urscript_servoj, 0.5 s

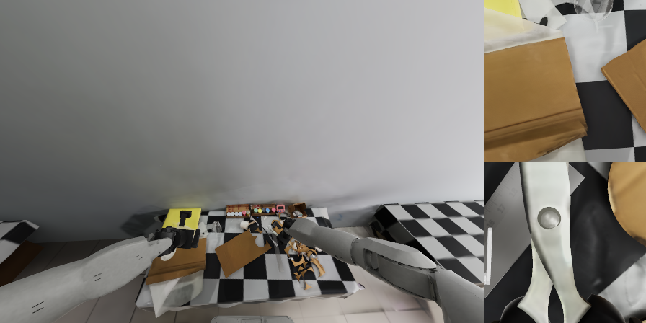R joints -42 -33 91 59 -57 -48 5, 512 -217 42, 0 0 -100, 66 -75 0, 58. L joints 15 77 -52 -126 102 27 -50, 410 305 363, 42 -2 -91, -7 -100 -1, 89. Torso joints -329. Base. Camera 156 60 1021, 77 0 -64, 0 -100 0
servoj([-0.7405, -0.5734, 1.5805, 1.0363, -0.9977, -0.8393, 0.0803]) # right
rq_move(91) # right
servoj([0.2555, 1.3373, -0.8990, -2.2028, 1.7886, 0.4755, -0.8668]) # left
rq_move(2) # left
set_torso([-0.329])
set_base([0.000, 0.000, 0.0000])

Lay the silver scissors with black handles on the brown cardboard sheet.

servoj([-0.7922, -0.6229, 1.6493, 1.1787, -0.8898, -0.7761, 0.1420]) # right
rq_move(207) # right
rq_move(0) # left
set_base([0.000, 0.000, -0.0003])
